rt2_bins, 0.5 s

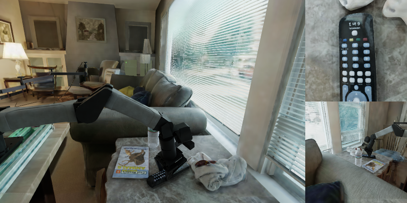R 549 -7 24, 27 17 -95, 30 -95 -9, 45. Camera 349 -488 498, 26 92 -28, 96 -26 4

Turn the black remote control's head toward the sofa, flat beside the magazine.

0 133 128 164 128 125 128 140
